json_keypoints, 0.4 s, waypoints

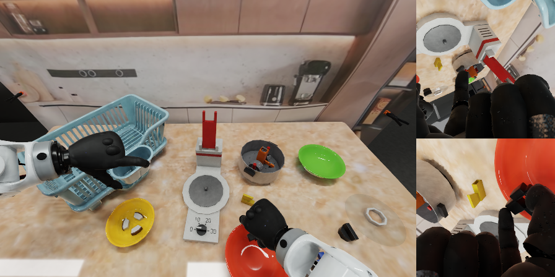R 327 -140 88, 0 1 -100, -94 -35 0, 35, tips -8 -130 187, -9 -169 186, -10 -141 106, 3 -138 95, 18 -131 88. L 430 207 228, -2 -30 -95, 67 -71 21, 64, tips -26 116 187, -20 195 186, -14 141 92, 4 140 85, 17 139 82. Camera 170 -9 615, 70 1 -71, 1 -100 0
{"right": {"points": [327.3, -141.9, 207.7, 352.9, -130.6, 87.9, 301.5, -149.7, 87.6], "thumb": [-8.2, -130.0, 187.3], "index": [-8.5, -168.8, 186.2], "middle": [-9.5, -140.5, 106.0], "ring": [3.0, -137.5, 94.9], "little": [18.4, -130.7, 87.7]}, "left": {"points": [432.9, 242.6, 342.6, 458.4, 176.8, 236.9, 402.2, 236.9, 219.4], "thumb": [-25.8, 116.2, 187.2], "index": [-20.0, 194.8, 186.1], "middle": [-14.4, 140.6, 92.0], "ring": [3.7, 140.1, 85.0], "little": [17.1, 139.1, 81.6]}}

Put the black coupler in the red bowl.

{"right": {"points": [301.3, -166.1, 187.7, 317.3, -157.7, 67.7, 284.3, -172.2, 67.7], "little": [18.3, -130.8, 87.6]}, "left": {"points": [432.8, 242.6, 342.7, 458.9, 176.3, 237.1, 401.7, 237.4, 219.2], "thumb": [-25.2, 116.4, 187.1], "index": [-19.9, 194.7, 186.1], "middle": [-14.5, 140.6, 91.9]}}
